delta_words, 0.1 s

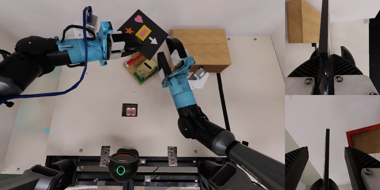R 70 356 255, -26 -4 96, -22 97 -2, 59. L -21 326 247, 89 30 35, 33 -94 -2, 7. Camera 585, -1 96 28, 100 1 0

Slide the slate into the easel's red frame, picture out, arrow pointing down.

R left 9 down 16 near 15 tipaway 5 ccw 5 tipright 20 open 1 L left 42 down 20 near 20 tipaway 13 cw 5 tipleft 11 close 7
